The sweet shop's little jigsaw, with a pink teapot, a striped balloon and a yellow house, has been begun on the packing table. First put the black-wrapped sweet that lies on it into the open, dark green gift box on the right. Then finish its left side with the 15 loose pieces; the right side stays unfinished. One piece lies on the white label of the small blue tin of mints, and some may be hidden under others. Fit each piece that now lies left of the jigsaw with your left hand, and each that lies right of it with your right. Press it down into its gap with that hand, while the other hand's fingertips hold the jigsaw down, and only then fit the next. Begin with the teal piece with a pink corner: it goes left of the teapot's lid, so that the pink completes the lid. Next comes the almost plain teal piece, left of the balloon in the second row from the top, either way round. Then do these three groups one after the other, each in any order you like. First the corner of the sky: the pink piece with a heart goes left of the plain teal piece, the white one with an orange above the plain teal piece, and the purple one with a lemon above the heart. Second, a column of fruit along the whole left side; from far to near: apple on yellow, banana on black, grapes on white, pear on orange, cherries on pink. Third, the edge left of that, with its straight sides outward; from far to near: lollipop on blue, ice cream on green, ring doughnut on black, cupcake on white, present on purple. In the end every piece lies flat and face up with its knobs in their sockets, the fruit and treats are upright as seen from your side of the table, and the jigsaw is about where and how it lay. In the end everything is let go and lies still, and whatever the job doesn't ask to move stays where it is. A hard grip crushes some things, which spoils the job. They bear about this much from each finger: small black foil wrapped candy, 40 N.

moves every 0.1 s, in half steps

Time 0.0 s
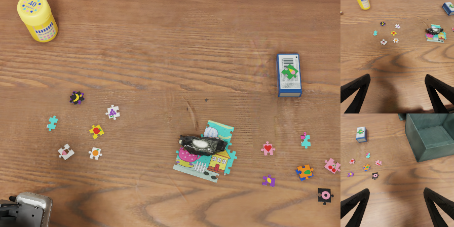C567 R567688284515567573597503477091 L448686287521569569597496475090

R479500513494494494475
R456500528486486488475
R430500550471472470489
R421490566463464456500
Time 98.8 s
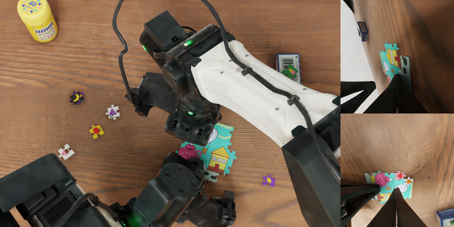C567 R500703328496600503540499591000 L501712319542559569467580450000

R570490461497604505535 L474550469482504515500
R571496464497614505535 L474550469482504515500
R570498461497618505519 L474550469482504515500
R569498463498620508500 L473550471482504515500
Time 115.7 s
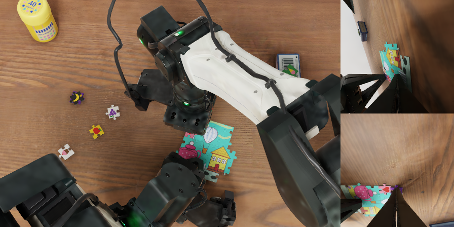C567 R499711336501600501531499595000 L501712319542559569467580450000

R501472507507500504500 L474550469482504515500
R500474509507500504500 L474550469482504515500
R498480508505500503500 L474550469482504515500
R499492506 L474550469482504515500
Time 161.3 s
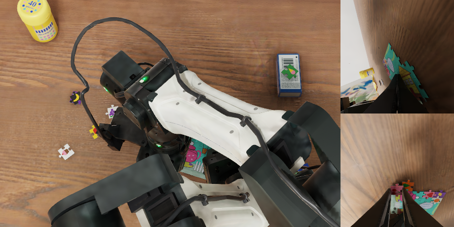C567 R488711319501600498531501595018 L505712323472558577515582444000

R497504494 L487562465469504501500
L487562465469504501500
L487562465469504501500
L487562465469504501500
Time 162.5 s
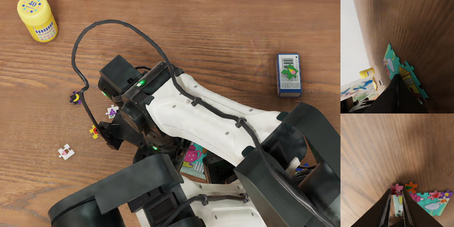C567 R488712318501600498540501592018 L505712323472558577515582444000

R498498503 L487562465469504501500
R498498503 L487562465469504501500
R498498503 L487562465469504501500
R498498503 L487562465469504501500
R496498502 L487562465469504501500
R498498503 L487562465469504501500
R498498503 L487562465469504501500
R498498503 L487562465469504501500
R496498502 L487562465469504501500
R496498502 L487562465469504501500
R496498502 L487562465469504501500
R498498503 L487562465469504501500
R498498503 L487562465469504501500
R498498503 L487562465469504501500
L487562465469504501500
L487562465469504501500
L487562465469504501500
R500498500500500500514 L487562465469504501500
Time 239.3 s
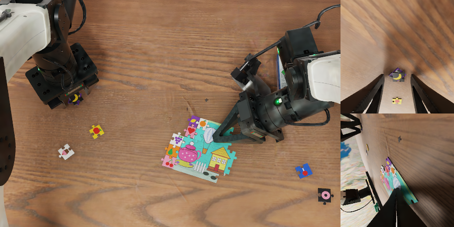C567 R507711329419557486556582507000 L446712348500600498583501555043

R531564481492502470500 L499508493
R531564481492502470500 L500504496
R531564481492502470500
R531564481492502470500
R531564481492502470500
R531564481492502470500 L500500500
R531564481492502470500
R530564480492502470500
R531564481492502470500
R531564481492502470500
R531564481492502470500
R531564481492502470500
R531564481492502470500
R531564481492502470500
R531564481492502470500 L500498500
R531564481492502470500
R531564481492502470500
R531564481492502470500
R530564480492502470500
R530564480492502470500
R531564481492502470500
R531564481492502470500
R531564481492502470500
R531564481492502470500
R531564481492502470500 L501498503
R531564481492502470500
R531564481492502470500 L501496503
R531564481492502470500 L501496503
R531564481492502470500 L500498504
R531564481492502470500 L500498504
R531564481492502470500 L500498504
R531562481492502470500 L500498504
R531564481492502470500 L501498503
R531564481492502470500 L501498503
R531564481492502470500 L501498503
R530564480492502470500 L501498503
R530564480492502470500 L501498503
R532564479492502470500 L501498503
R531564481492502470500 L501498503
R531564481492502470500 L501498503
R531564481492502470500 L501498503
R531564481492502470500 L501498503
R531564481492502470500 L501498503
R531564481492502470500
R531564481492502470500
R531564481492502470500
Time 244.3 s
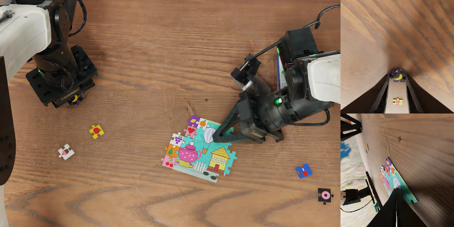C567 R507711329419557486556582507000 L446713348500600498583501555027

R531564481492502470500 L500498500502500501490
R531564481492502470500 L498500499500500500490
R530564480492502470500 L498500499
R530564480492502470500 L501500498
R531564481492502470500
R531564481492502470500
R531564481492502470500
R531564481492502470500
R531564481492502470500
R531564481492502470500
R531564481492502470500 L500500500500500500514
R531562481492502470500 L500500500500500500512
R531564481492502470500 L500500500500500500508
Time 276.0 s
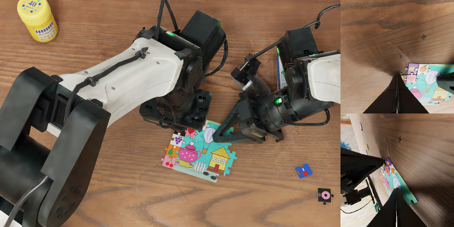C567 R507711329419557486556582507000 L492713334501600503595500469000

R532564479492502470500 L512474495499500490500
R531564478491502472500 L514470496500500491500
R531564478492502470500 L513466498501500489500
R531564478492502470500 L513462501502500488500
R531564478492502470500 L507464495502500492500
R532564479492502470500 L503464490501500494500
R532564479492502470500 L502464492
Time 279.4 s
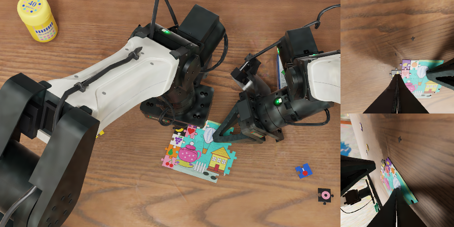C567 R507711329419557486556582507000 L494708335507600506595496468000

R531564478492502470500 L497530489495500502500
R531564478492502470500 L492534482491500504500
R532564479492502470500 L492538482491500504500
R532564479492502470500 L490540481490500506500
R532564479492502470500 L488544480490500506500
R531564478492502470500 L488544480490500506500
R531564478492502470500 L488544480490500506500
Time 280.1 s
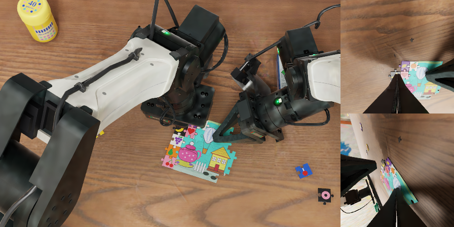C567 R507711329419557486556582507000 L494709335507600506595495468000

R531564478492502470500 L484556472485500510500
R532564479492502470500 L477568464481500512500
R532564479492502470500 L468578454478500515500
R532564479492502470500 L464578450477500517500
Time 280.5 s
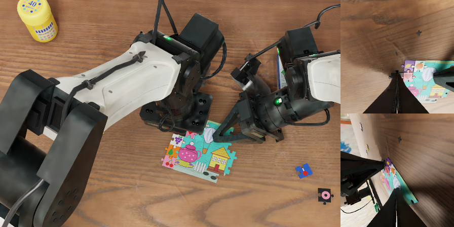C567 R507711329419557486556582507000 L493713333505600502595496468000

R531564478492502470500 L467572454478500515500
R531564478492502470500 L468570454478500515500
R532564479492502470500 L468570454478500515500
R532564479492502470500 L468570454478500515500
R532564479492502470500 L468570454478500515500
R531564478492502470500 L468570454478500515500
R531564478492502470500 L471570454478500515500
R531564478492502470500 L469570453478500515500
R532564479492502470500 L488520481493500505500
R532564479492502470500 L505472507507500495500
R532564479492502470500 L506466510507500495500
R531564478492502470500 L506462510508500493500
R531564478492502470500 L490454510506490494500
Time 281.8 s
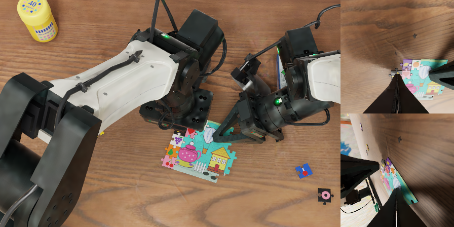C567 R507711329419557486556582507000 L493709334506600505595495468000

R532564479492502470500 L474446509502480497500
R532564479492502470500 L429456508498450499500
R532564479492502470500 L389470513498422499500
R531564478492502470500 L360486508496402500535
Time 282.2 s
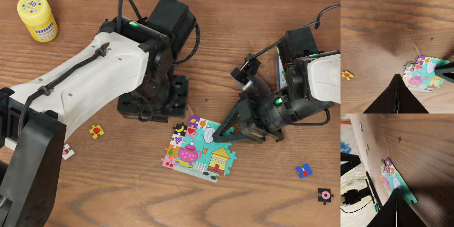C567 R507711329419557486556582507000 L482703335506600506600494493007

R531564478492502470500 L349500499490394501535
R532564479492502470500 L367508496492402502520
R532564479492502470500 L382512493495412502500
R532564479492502470500 L422522488496438502500
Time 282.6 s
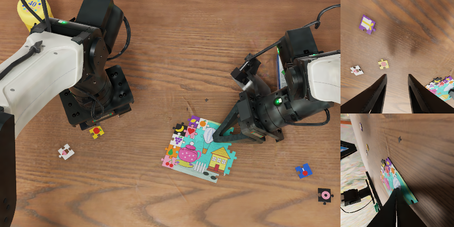C567 R507711329419557486556582507000 L462704335504600504591495541034

R531564478492502470500 L450530490500460504500
R531564478492502470500 L476524493500480504500
R531564478492502470500 L483514493500488504500
R532564479492502470500 L483508497500492504500
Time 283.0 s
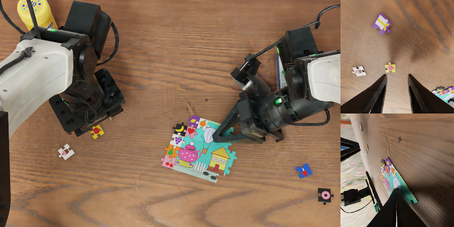C567 R507711329419557486556582507000 L459706334504600504587494550034

R532564479492502470500 L484506496500494504500
R532564479492502470500 L484506496500494504500
R531564478492502470500 L484506496500494504500
R531564478492502470500 L488504498500496504500
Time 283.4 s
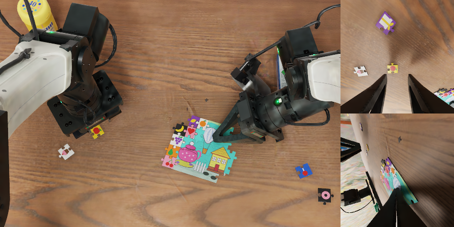C567 R507711329419557486556582507000 L458707334503600504586496551034

R532564479492502470500 L491500500
R532564479492502470500 L496500500
R532564479492502470500
R531564478492502470500
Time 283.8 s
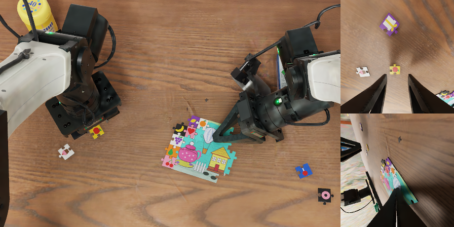C567 R507711329419557486556582507000 L457708334502600504585497552034

R531564478492502470500
R531564478492502470500
R532564479492502470500 L499512502496500500500
R532564479491502472500 L497528501490498501500
R532564479492502470500 L498534496489498503500
R531564478492502470500 L499540493486500504500
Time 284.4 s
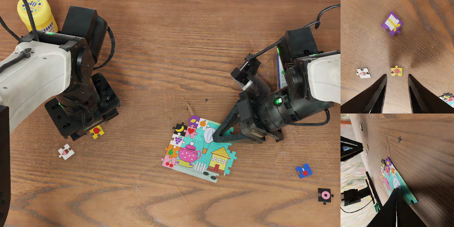C567 R507711329419557486556582507000 L456709333501600502585498553034

R531564478492502470500 L500536496487500502500
R531564478492502470500 L502532497489500503500
R532564479492502470500 L503526499492500502500
R532564479492502470500 L502520501493500501500
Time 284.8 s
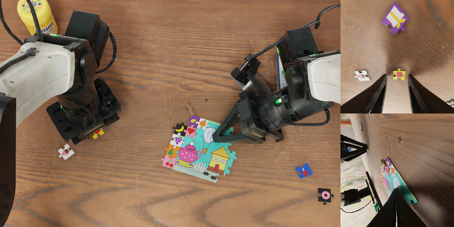C567 R507711329419557486556582507000 L456712332500600498585501553034

R532564479492502470500 L503516502
R531564478491502472500 L503516502
R531564478492502470500 L503514502
R531564478492502470500 L503514502
R531564478492502470500 L504508505497502501478
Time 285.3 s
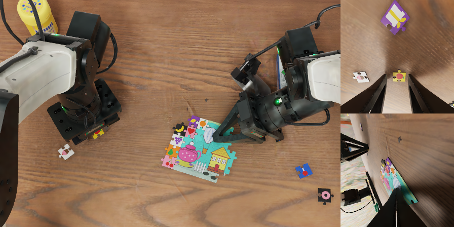C567 R507711329419557486556582507000 L456713332500600497585502553029

R531564478492502470500 L502506504498502499478
R532564479492502470500 L503506499498500499490
R532564479492502470500 L501506498497502501495
R532564479492502470500 L501504498497502501495
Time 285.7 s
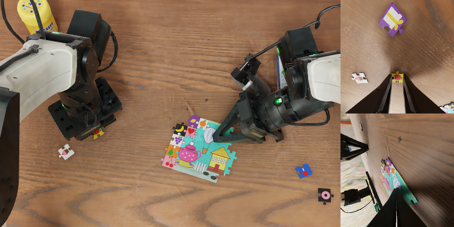C567 R507711329419557486556582507000 L456713333500600497585502553018

R531564478492502470500 L501504498498500499495
R531564478492502470500 L501504498500500500505
R531564478492502470500 L501504498
R532564479492502470500 L501504498
R532564479492502470500 L501504498
R532564479492502470500 L502494501503500499500
R531564478492502470500 L502484505505500498500
R531564478492502470500 L502474508508500498500
R531564478491502472500 L504466514511500497500
R532564479492502470500 L520450518511492497500
R531564478492502470500 L534434521511484497500
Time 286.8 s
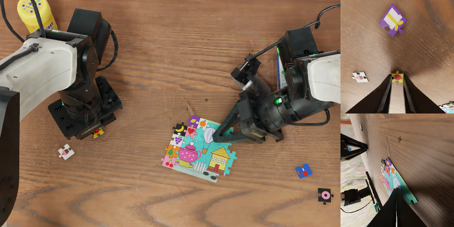C567 R507711329419557486556582507000 L457712333500600497584502555018

R531564478492502470500 L581438527511460497500
R532564479492502470500 L624452529511440497500
R532564479492502470500 L647468524507422495500
R532564479492502470500 L646486514500410496500
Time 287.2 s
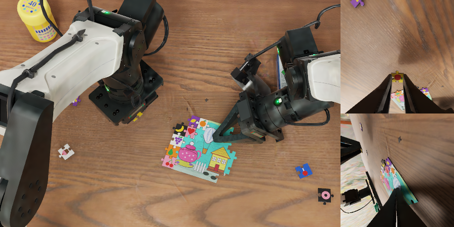C567 R507711329419557486556582507000 L476706338501600500569499572018

R531564478492502470500 L626494509499410497500
R531564478492502470500 L614492509502416497500
R531564478492502470500 L576502504502436497500
R532564479492502470500 L545512502501454498500
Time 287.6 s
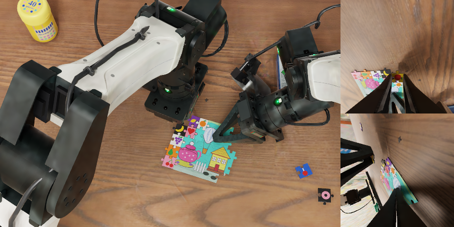C567 R507711329419557486556582507000 L493709338500600499540501591018

R532564479492502470500 L519512499500472500500
R532564479492502470500 L511504501501484498500
R531564478492502470500 L508498502503492499500
R531564478492502470500 L508496502
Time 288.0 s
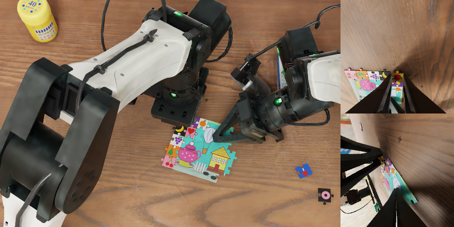C567 R507711329419557486556582507000 L494712338499600498532503595018

R531564478492502470500 L506498501
R532564479492502470500 L506498501501498498500
R532564479492502470500 L504496500
R532564479492502470500 L504496500
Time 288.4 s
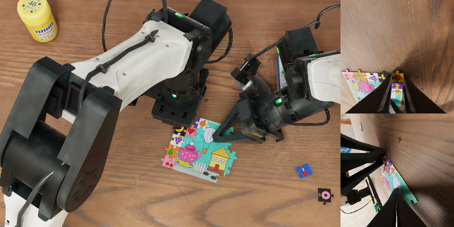C567 R507711329419557486556582507000 L494713338499600497532503595018

R531564478492502470500 L506492501
R531564478492502470500 L507492499
R531564478492502470500 L507492499
R532564479492502470500 L507492499
R532564479492502470500 L504492500
R532564479492502470500 L504492500
R531564478492502470500 L504492500
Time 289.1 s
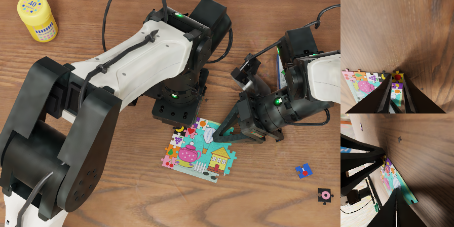C567 R507711329419557486556582507000 L494713338499600497531503595018

R531564478492502470500 L504492500
R532564479492502470500 L504492500
R532564479492502470500 L504492500
R532564479492502470500 L504492500
R531564478492502470500 L504492500
R531564478492502470500 L503492502
R531564478492502470500 L503494502
R532564479492502470500 L501494503
R532564479492502470500 L501494503
R532564479492502470500 L501494503
R531564478492502470500 L501494503
R531564478492502470500 L501494503
R531564478492502470500 L501494503
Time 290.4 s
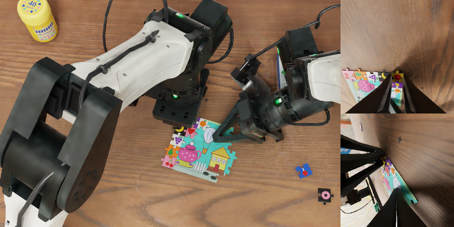C567 R507711329419557486556582507000 L494712338499600497531503595018

R532564479492502470500 L501496503
R532564479492502470500
R532564479492502470500
R531564478492502470500
R531564478492502470500 L501500498498502499500
R532564479492502470500 L502500497497506498500
R532564479492502470500 L500500496498506499500
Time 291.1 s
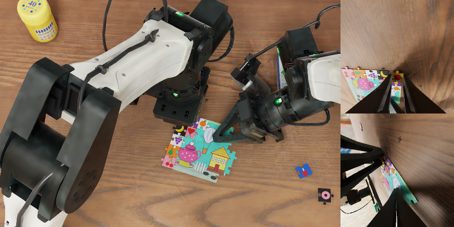C567 R507711329419557486556582507000 L495712338500600498531502595018

R532564479492502470500 L500502496
R531564478492502470500 L498504496
R531564478492502470500 L497504494
R532564479492502470500 L497504494
R532564479492502470500 L497504494
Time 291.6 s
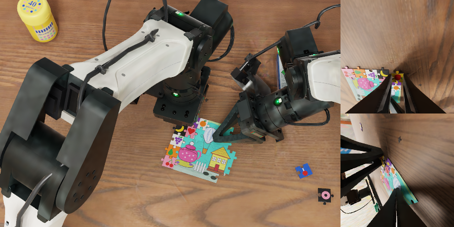C567 R507711329419557486556582507000 L495711338500600498532502595018

R531564478492502470500 L497504494
R531564478492502470500 L497504494
R532564479492502470500 L497504494
R532564479492502470500 L497504494
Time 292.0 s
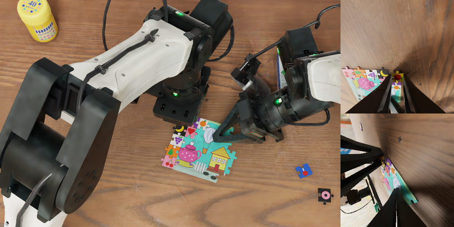C567 R507711329419557486556582507000 L495711338500600498533502594018

R531564478492502470500 L497504494
R531564478492502470500 L497506494
R532564479492502470500 L496504495
R532564479492502470500 L498504496
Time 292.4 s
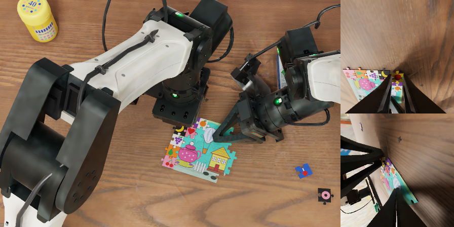C567 R507711329419557486556582507000 L494712338500600498533502594018

R531564478492502470500
R531564478492502470500
R532564479492502470500
R532564479492502470500
R532564479492502470500 L500500500500500500514
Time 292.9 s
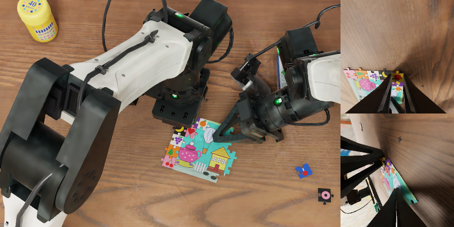C567 R507711329419557486556582507000 L494712337500600497533503594021

R531564478492502470500 L500500500500500500512
R531564478492502470500 L500500500500500500507
R532564479492502470500
R532564479491502472500
R532564479492502470500
R531564478492502470500 L502492504
R531564478492502470500 L504484505504500498500
R531564478491502472500 L507480508505500496500
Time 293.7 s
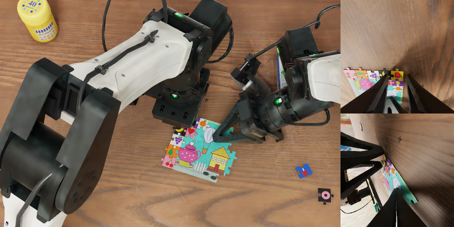C567 R507711329419557486556582507000 L494711338500600498533502594030

R531564478492502470500 L507476508505500496500
R531564478492502470500 L501482514510500499500
R531564478492502470500 L496488523518500501500
R532564479492502470500 L494492519515500502500
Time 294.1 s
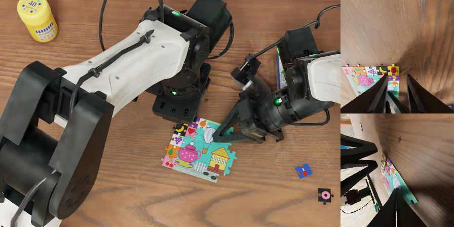C567 R507711329419557486556582507000 L495709339503600502533497594030

R532564479492502470500 L491496511509500505500
R531564478492502470500 L492498509504500505500
R531564478492502470500 L493500508504500505500
R532564479492502470500 L495500509504500505500
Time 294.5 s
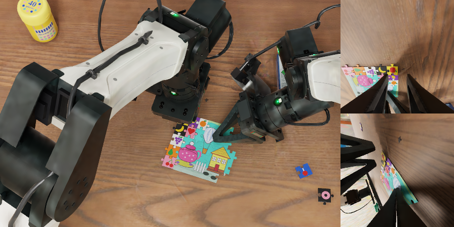C567 R507711329419557486556582507000 L495708339502600504533496594030

R532564479492502470500 L493500508
R531564478492502470500 L496500507
R531564478492502470500 L497500505
R532564479492502470500 L500500504
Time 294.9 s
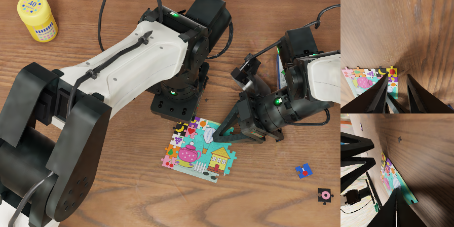C567 R507711329419557486556582507000 L494708340501600505533495594030

R532564479492502470500
R532564479492502470500
R531564478492502470500
R531564478492502470500
R531564478492502470500
R532564479491502472500 L503500495498500496470
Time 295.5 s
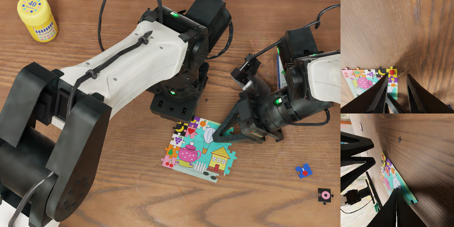C567 R507711329419557486556582507000 L494708340500600505534495594020

R532564479492502470500 L504500489497500494470
R531564478492502470500 L505502487497500494490
R531564478491502472500 L502502485496500495500
R532564479492502470500 L502502485495500497500
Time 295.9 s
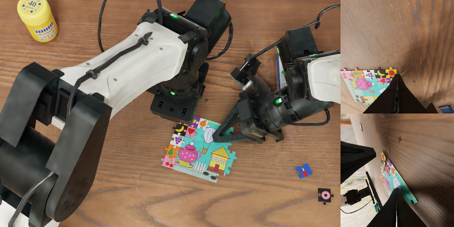C567 R507711329419557486556582507000 L494709340501600506534494594000

R531564478492502470500 L502500488495500497500
R531564478492502470500 L502504485495500497500
R531564478492502470500 L502508485493500496500
R531564478492502470500 L501514482492500498500
R532564479492502470500 L499518481491500500500
R532564479492502470500 L497522480491500500500
R532564479492502470500 L497528480488500500500
R531564478492502470500 L497530477488500500500
R531564478492502470500 L497532477487500502500
R532564479492502470500 L497532477487500502500
R532564479492502470500 L496532479487500502500
R532564479492502470500 L496532479487500502500
R531562478492502470500 L498532478487500502500
R531564478492502470500 L497532480487500502500
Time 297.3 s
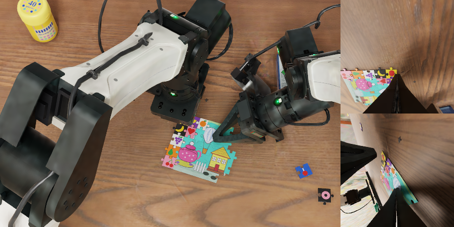C567 R507711329419557486556582507000 L494710340500600505534495594000

R531564478492502470500 L498532478488500500500
R532564479492502470500 L496524482490500501500
R532564479492502470500 L498514487493500501500
R532564479492502470500 L499508493
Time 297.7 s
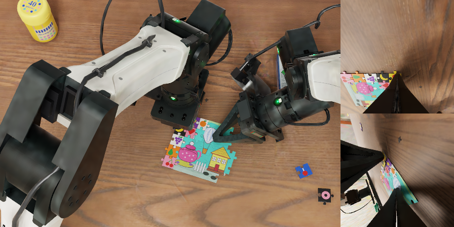C567 R507711329419557486556582507000 L494712338500600502534498594000

R531562478492502470500 L500506496
R531564478492502470500 L500506496
R531564478492502470500 L499506497
R532564479492502470500 L498506496
R532564479492502470500 L499504497
R532564479492502470500 L500504496
R531564478492502470500 L499504497
R531564478491502472500 L499504497
R532564479492502470500 L499504497
R531564478492502470500 L505502498498500496500
R531564478492502470500 L512498500498500495500
R531564478492502470500 L516494500499500490500
R532564479492502470500 L520490502500500488500
R532564479492502470500 L518488501500500488500
R532564479492502470500 L513484505502500492500
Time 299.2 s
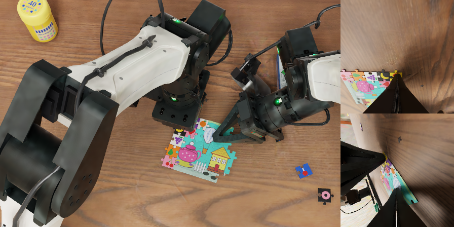C567 R507711329419557486556582507000 L495713338502600500534499594000

R531564478492502470500 L513480505504500493500
R531564478491502472500 L512478507505500491500
R532564479492502470500 L511476509505500491500
R531564478492502470500 L511474509507500492500
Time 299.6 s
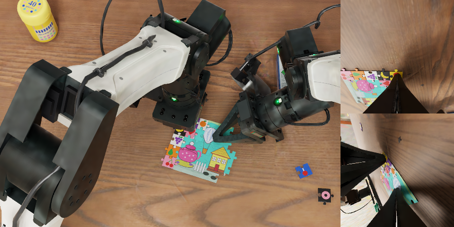C567 R507711329419557486556582507000 L495713337503600500534499594000

R531564478492502470500 L512470511507500492500
R531564478492502470500 L512468511508500493500
R532564479492502470500 L511464513509500492500
R532564479491502472500 L510460515509500492500
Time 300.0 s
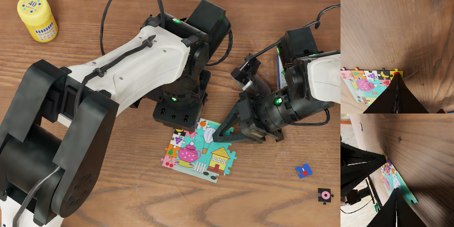C567 R507711329419557486556582507000 L496713337504600499534500594000

R532564479492502470500 L504462509508500498500
R531564478492502470500 L497464505507500504500
R531564478492502470500 L499464506508500502500
R531564478492502470500 L500464509509500500500
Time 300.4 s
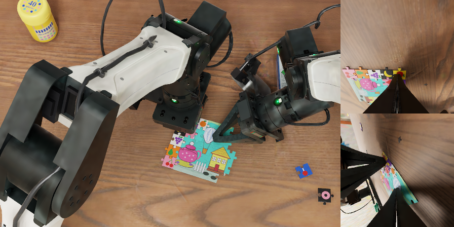C567 R507711329419557486556582507000 L495713336503600498534501594000

R531564478492502470500 L503464515512498500500
R532564479492502470500 L502464517512498500500
R532564479492502470500 L502464517512498500500
R531564478492502470500 L502464517512498500500
R531564478492502470500 L502464517513498498500
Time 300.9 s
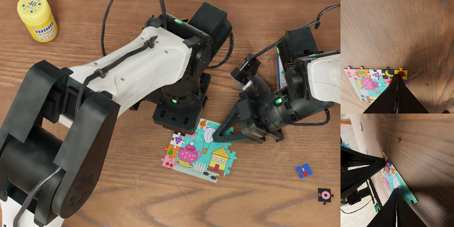C567 R507711329419557486556582507000 L495712336502600497534502594000

R532564479492502470500 L504466518513498498500
R532564479492502470500 L503472515510498499500
R532564479492502470500 L500484512505498498500
R531564478492502470500 L502494508
